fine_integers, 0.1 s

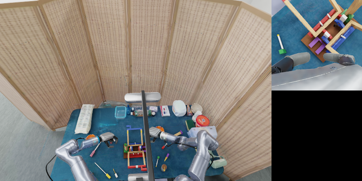R 390 -103 148, -36 38 -85, 69 72 2, 26, tips -11 99 117, -23 128 134, -28 81 85, -45 83 78, -63 85 73. L 364 177 139, -48 -57 -67, 78 -63 -3, 23, tips -5 93 118, 14 119 146, 16 84 79, 34 90 74, 51 88 66. Camera -97 30 1247, 69 -3 -72, -4 -100 0
38962,-10257,14831,-9763,-24382,-3068,2560,-1119,9927,11739,-2338,12829,13398,-2818,8149,8527,-4506,8254,7777,-6314,8528,7253,36411,17746,13909,23395,11445,-10683,2304,-505,9313,11820,1434,11872,14577,1631,8417,7936,3415,8957,7372,5146,8760,6634

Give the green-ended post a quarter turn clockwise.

38761,-6585,14288,-9348,-23439,-3401,3300,-1119,9927,11739,-2337,12784,13389,-2818,8149,8527,-4506,8254,7777,-6315,8529,7255,35757,20911,14691,23607,12355,-9717,2899,-522,9347,11745,1434,11866,14575,1631,8417,7936,3414,8958,7371,5146,8760,6634
